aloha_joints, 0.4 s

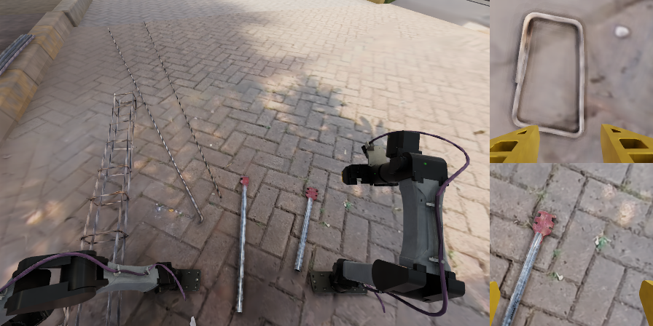R joints -13 76 98 -83 -5 -11, 274 -358 304, 50 -2 -86, -1 -100 2, 93. L joints 115 109 85 -60 22 72, -107 678 92, 29 24 -92, 67 -74 2, 38. Camera -114 43 853, 63 0 -78, 1 -100 0
[2.011, 1.908, 1.488, -1.049, 0.378, 1.248, 0.41, -0.224, 1.325, 1.715, -1.440, -0.088, -0.200, 1.00]

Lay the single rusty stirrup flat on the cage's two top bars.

[1.940, 1.936, 1.353, -0.858, 0.368, 1.182, 0.40, -0.224, 1.325, 1.715, -1.440, -0.088, -0.200, 1.00]
